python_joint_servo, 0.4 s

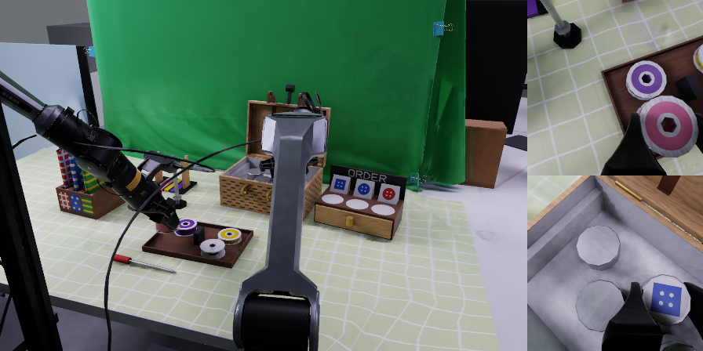R joints 12 138 -117 23 41 -38, 580 -124 59, 47 35 -81, 60 -80 0, 43. L joints -53 99 -50 51 26 -76, 285 40 66, 54 -17 -83, -33 -94 -2, 50. Camera -370 -413 490, 87 31 -39, 34 -94 0
right.servo_j([0.214, 2.417, -2.037, 0.405, 0.721, -0.669])
right.gripper.move(0.043)
left.servo_j([-0.930, 1.729, -0.867, 0.886, 0.448, -1.325])
left.gripper.move(0.050)

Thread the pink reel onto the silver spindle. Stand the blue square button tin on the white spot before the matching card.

right.servo_j([0.207, 2.378, -2.086, 0.370, 0.804, -0.625])
right.gripper.move(0.000)
left.servo_j([-0.734, 1.619, -0.959, 0.510, 0.467, -0.769])
left.gripper.move(0.008)
